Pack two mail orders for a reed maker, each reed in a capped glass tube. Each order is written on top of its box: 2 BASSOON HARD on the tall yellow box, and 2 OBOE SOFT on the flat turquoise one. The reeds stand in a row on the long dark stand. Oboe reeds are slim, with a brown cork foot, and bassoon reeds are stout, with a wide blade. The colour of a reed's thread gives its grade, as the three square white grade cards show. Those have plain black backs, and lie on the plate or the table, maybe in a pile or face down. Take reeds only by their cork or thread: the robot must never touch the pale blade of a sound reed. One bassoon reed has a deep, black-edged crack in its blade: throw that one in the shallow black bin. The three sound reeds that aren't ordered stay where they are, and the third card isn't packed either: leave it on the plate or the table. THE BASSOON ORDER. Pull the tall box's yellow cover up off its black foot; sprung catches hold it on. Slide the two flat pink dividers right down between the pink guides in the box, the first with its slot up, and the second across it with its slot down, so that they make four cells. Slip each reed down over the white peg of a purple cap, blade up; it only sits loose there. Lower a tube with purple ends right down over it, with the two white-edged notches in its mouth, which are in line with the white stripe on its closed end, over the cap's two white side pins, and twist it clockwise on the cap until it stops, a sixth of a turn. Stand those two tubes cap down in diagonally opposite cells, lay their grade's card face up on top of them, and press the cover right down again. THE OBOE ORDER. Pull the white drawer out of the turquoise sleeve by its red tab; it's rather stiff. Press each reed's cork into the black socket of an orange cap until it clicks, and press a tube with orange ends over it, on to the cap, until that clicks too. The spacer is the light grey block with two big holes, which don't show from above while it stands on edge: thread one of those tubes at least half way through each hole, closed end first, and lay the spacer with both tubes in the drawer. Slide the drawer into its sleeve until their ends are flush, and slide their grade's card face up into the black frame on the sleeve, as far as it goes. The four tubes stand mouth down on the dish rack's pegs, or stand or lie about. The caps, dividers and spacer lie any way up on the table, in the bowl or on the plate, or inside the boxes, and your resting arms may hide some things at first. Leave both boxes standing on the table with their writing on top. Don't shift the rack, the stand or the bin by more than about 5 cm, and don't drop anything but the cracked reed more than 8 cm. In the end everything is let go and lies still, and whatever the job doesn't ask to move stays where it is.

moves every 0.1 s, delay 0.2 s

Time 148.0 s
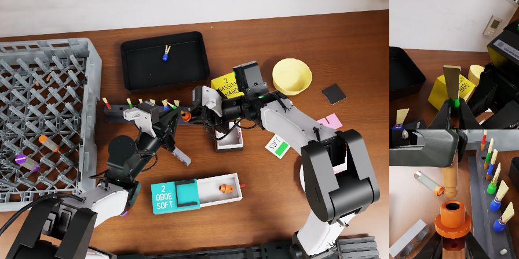C569 R492699337412548500501502600019 L485684338557507582576459450007

L500503501
L500502501
hold
hold
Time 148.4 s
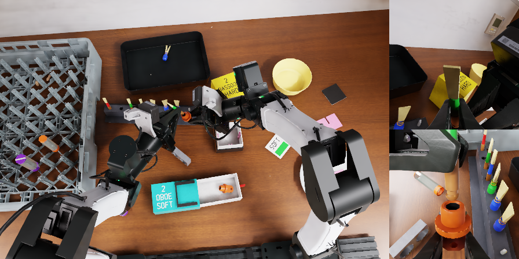C569 R492699337412548500501502600019 L484685338557508582577459451007

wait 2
L501500500
L501501500
L501502500
L502501500
L502500500
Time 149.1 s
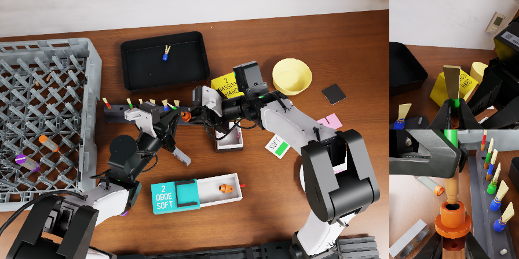C569 R492699337412548500501502600019 L485686338557509582577458451007

L502500500
L502501500
L502501500
L501501500
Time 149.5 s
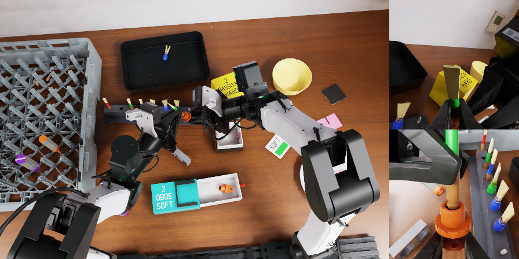C569 R492699337412548500501502600019 L485686338557509582576458451007

L500500500
hold
hold
hold
